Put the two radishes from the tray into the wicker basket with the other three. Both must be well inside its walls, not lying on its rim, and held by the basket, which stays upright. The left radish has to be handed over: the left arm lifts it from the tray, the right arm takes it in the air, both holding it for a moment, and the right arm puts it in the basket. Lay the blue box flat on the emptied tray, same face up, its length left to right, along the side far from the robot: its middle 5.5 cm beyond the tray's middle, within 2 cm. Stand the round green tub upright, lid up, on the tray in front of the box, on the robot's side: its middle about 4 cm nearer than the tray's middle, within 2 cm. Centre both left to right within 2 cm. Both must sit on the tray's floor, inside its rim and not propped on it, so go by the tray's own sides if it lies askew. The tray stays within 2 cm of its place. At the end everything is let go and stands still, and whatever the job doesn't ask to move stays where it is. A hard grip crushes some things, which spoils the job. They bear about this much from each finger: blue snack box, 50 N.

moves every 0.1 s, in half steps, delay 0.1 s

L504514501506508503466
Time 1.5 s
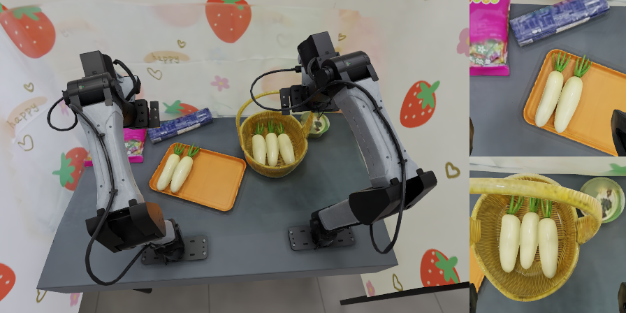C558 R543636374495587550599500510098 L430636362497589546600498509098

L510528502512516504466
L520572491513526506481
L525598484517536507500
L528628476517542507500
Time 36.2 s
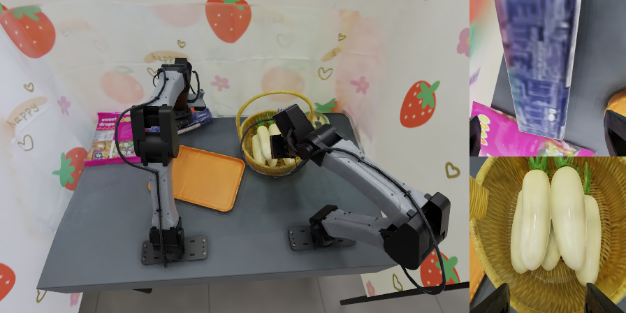C558 R542669362484577562598505519052 L439688411470594514543527414088

R652512538559424497500
R652522566555432499500
R665530581556442503500
R624524613548456504540
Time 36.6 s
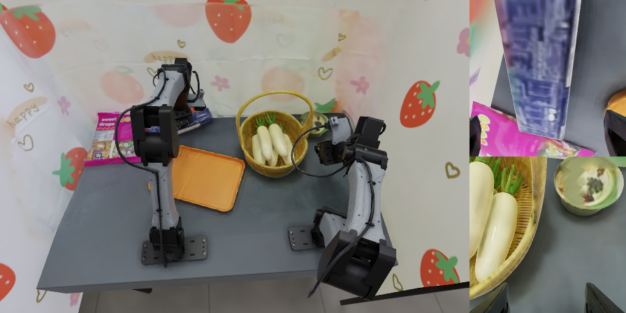C558 R578678368478569569597505526052 L439688411470594514543527414088

R567506638543468497540
R501476662542476488526
R479472673538488488506
R469508633527492496500
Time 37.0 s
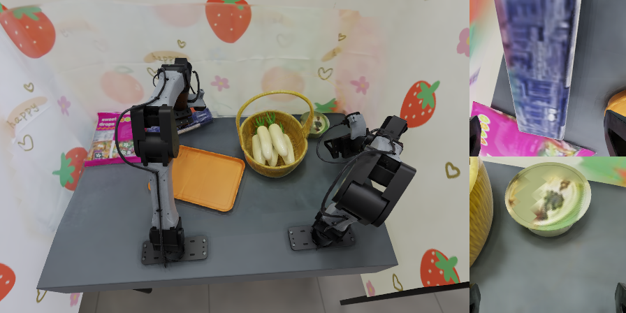C558 R583686388466560572591502540097 L439688411470594514543527414088

R483540595516496499500
R496534550510498500500
R497522520506500501500
R493504507
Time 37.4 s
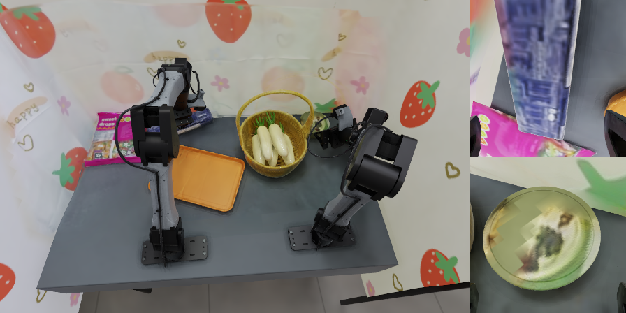C558 R581694398465558574591501542097 L439688411470594514543527414088

R489498502
R489498502
R490500500
R488502498
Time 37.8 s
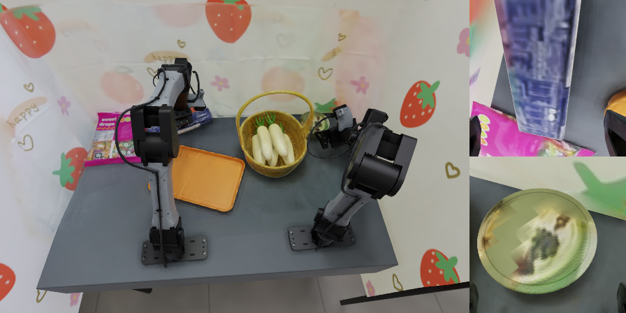C558 R581693399466557575591499542097 L439688411470594514543527414088

R488502498
R488502498
R492498501
R496498501
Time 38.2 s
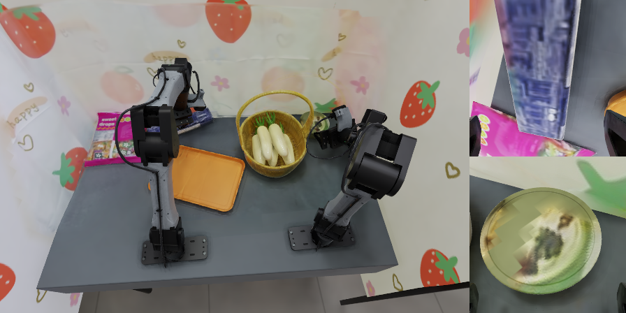C558 R580694399465557574591501542097 L439688411470594514543527414088

hold
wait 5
R499500506504498501500 L506522501490504488500
R498504512508498501500 L512542500481510477500
R497518518512498502500 L510566516474512461500
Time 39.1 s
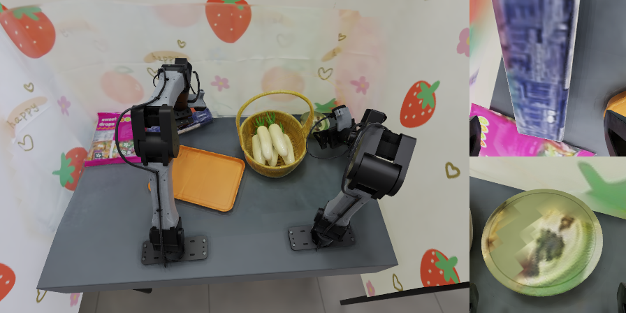C558 R580693399465555575590500543097 L441691411473596511543522412088

R493534517514500504500 L506574529473512453500
R491546517514500504500 L493568541482508459500
R493546519514502504500 L490560539491506466500
R493540529512502502500 L499540522497506479500
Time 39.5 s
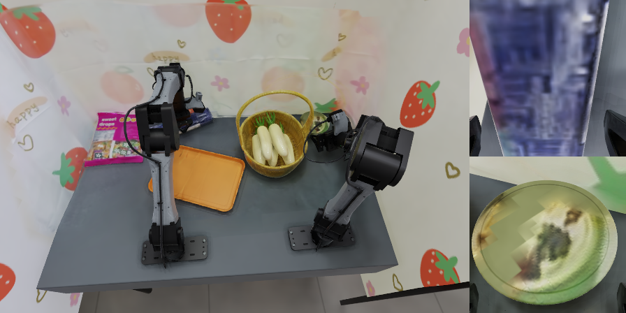C558 R578702400463552577590502543097 L439705418492600500543504410088

R492534535510502502500 L499524516504504490500
R490526541508502499500 L503508509505502497500
R489520545504504499500 L501506504503502496500
R493510543505504497500 L500500502502502498494
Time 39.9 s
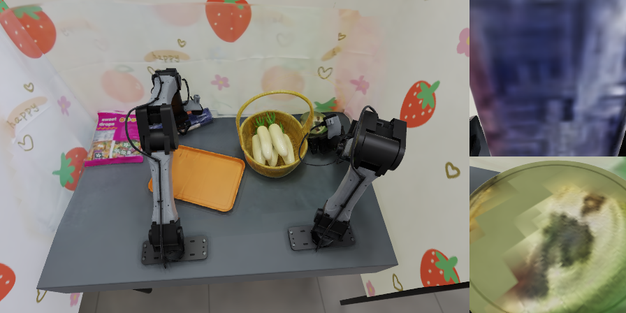C558 R574709404460550577589503545097 L438709418495600500543502410088

R499506542503506496500 L500500502502502498494
R504506529501506496500 L500500502502502498488
R505504521 L497500504502500498488
R508506513 L497500508504500499488
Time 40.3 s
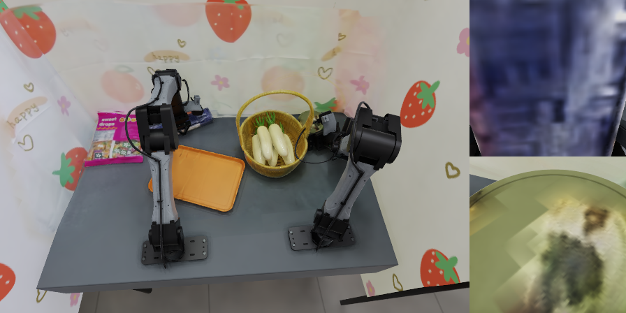C558 R572709408460549578589502545097 L439709417496600497543499410073

R509504509 L494498511506500501488
R509504509498504498494 L496498514506500501488
R511506510498504498494 L496498512506500501494
R509504509498504498488 L496498512506500501494
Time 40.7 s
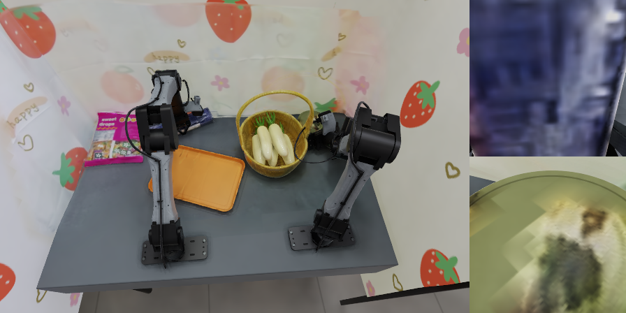C558 R572709409461549578590502544092 L439709417496600497543499410070

R509504507498502498488 L494498511506500501494
R507504505498502498488 L494498513506500501504
R508504503498502498494 L496498512506500501500
R506504501498502498494 L496498512506502501500
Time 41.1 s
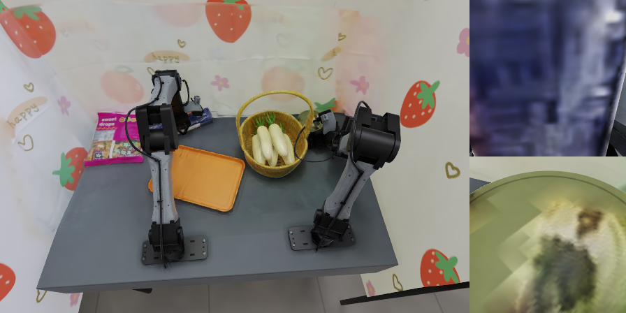C558 R573709410461549578590501544090 L439709417496600497543499410070

R504504501498502500494 L496498512506500501500
R504506499500502500504 L496498512506500501500
R504504499 L496482510508502501500
R504504499 L497466508510502504500
R503500496496500499500 L504436499514510504500
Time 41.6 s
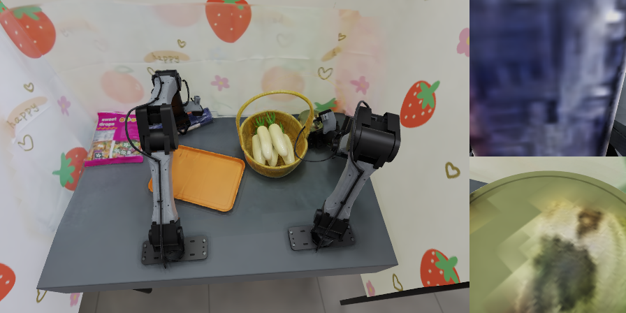C558 R573709410461549578590502544090 L439709417496600498543499409070

R503494494 L511406492518518503500
R503476492494498501500 L531392454518538503500
R506458489494498501500 L555384424518556501500
R510434485 L574408390514572500500
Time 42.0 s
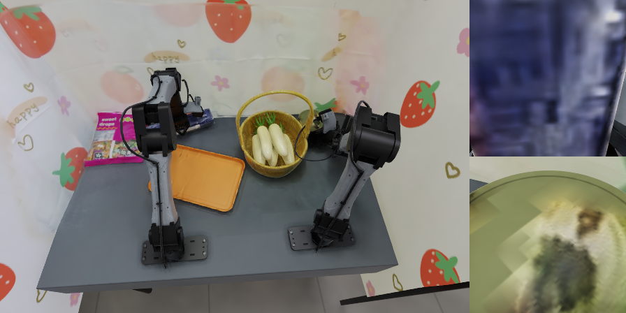C558 R573708410461552576590503544090 L442702409496600500531501405070

R516412486 L581436381512580500500
R518408499510498500500 L582474375509576497500
R515414508514498498500 L581496371507570497500
R505440507514496500500 L570500392507556497500
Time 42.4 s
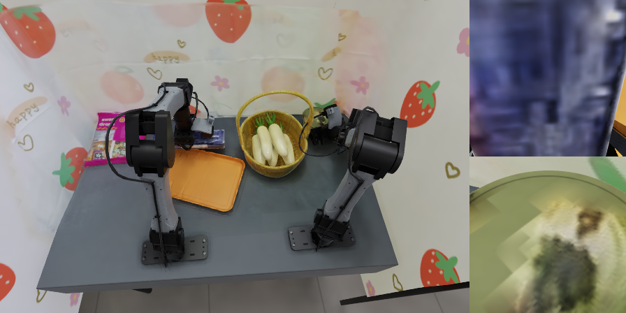C558 R576700408463554576591504542090 L455699384496600500493500400070

R499454506512494500500 L558496414507544497500
R499456506512494500500 L537488457507526495500
R499454508514494498500 L519486481505514497500
R500452510516494499500 L511482498505506497500
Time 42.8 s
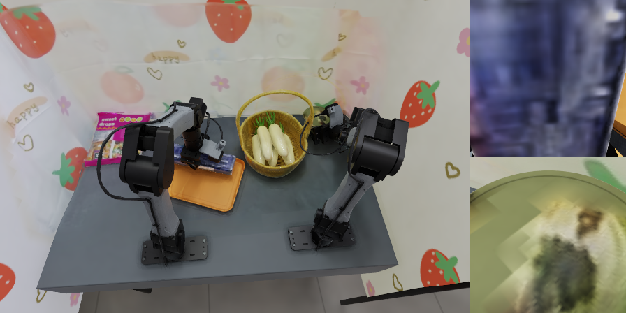C558 R576701407463555575591505542090 L462701372496600500475499403070

R500450512516496499500 L506480499505502497500
R500452512516496499500 L504480499
R496464512512496500500 L505480497
R497480508508496501500 L505480497
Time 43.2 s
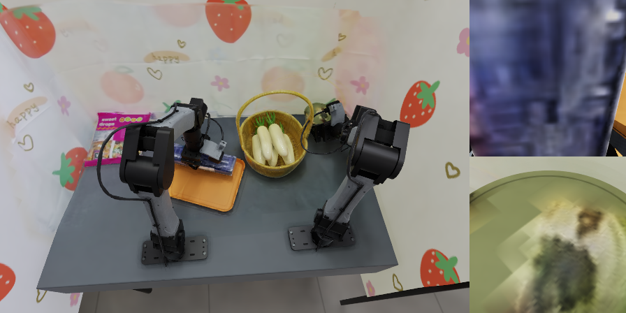C558 R577695409462551577590502543090 L462701372496600500474499403070

R498496502 L505480497
L505482497
L503486494
R500504500 L503494494
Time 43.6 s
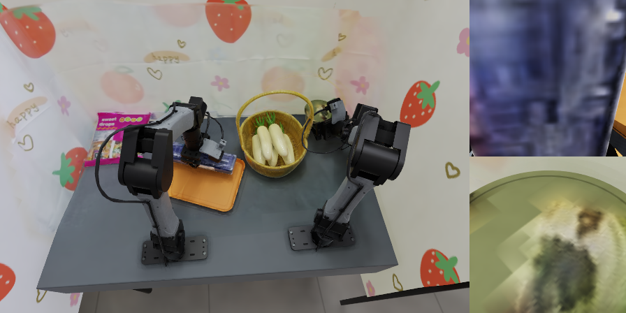C558 R576694409461549578590501544090 L463699373497600503474502403070

R500506498 L501498496
R500506498
R500506498
R500506498
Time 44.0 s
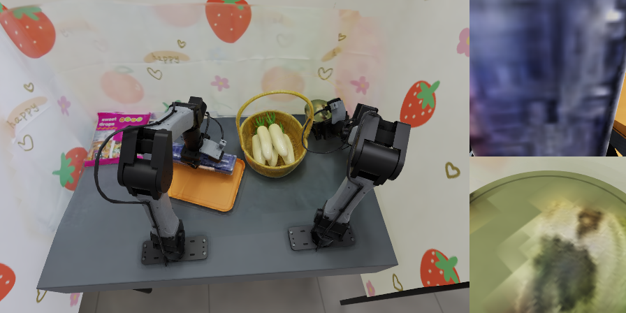C558 R576694409461549578590501544090 L463699372497600501474501403070

R500506498
R500506498
R500506498
R500506498
R500506498
R500506498
R500506498
R500504498
R500504498
R500504498
R500504498
R498504500
R498504500
R498504500 L503504505
R498504500 L505510507502502498500
L509522506
L512534504
L512548500
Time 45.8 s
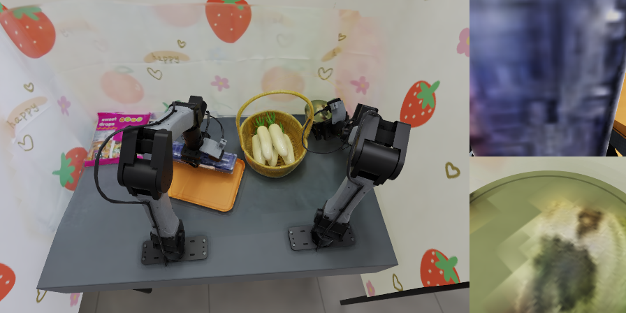C558 R577694409461549578590502544090 L464699374498600505473504404070

L509560491496502499500
R504496476 L504560488
R507490455500504498500 L502554488
R515482407500508498500 L500542490496500501500
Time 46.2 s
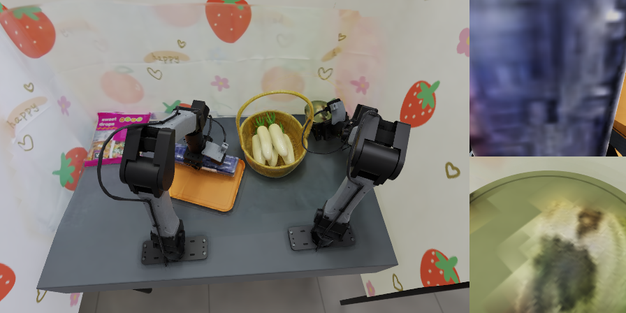C558 R577696407462551577590503543090 L464705373498600504472504404070

R522464376504510499500 L500534488494500501500
R523458354504510501500 L500528486494500501500
R515466342501508504500 L500526486494500501500
R484468346496500510500 L499524484494500501514
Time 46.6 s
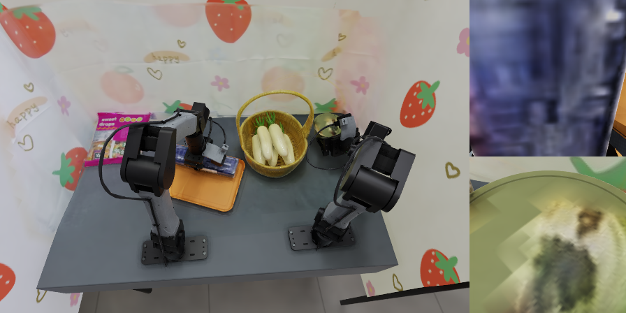C558 R583691385472550582595500532090 L465706373498600505472504404070

R455464351492492513500 L498524486494500501513
R414442375492480515500 L499524484494500501509
R388426391491472517500 L500520486494500501500
R375422420492476515500 L498506486492500501500
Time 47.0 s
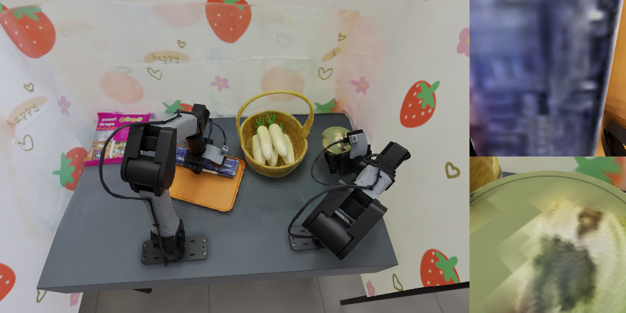C558 R579683366472552581595500533090 L464708372498600503472502404082

R378422440494482511500 L498490486492500501500
R371442470498492510500 L497464481492498501500
R376460489500506512500 L497440479490496498500
R370474504502512514500 L483412477493484491500
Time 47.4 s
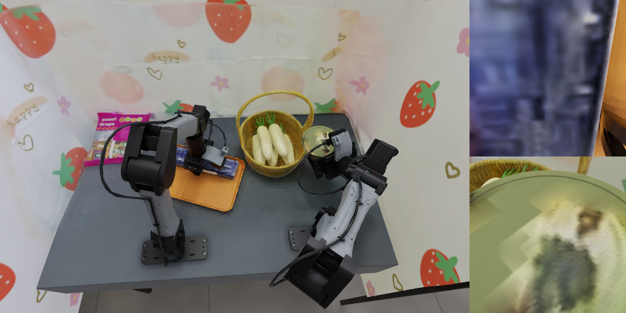C558 R556670359460548578587495548090 L464706371498600500472499404082

R375486513501520518500 L471392477501470484500
R378490519499520516500 L436390468502446472500
R384480526506522513500 L409398461504426464500
R378476531508522511500 L390412454501414458500
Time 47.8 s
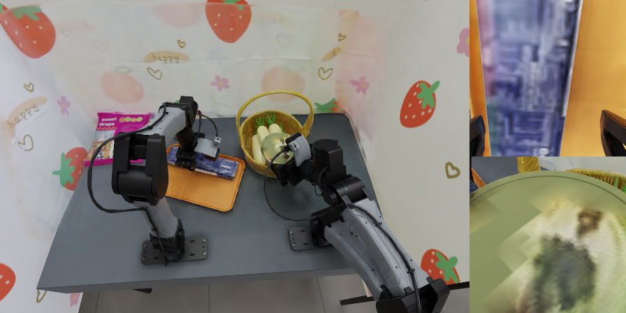C558 R527674354446553566577500563090 L455692368508600503494504400082

R362472529512516512500 L389422448499410453500
R353468523515514519500 L395430447499412453500
R345454522520514527500 L400432452501416454500
R348464516521516532500 L420436467504432464500
